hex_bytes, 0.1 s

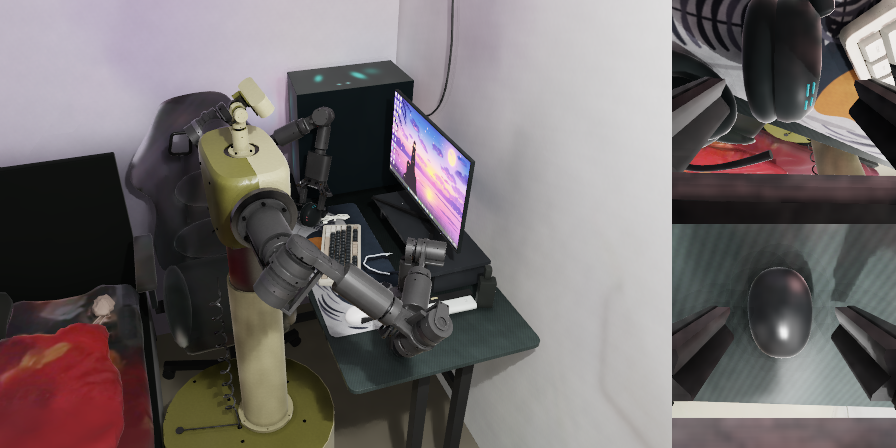R 191 1286 1271, 0 100 0, 94 0 35, 65. L -92 1231 1917, -17 93 -32, 78 -7 -63, 76. Camera 1320, 0 56 83, 100 0 0

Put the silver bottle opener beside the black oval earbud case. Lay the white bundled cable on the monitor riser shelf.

8F18647DA7EA83092F46282381D78B81782982F3EE
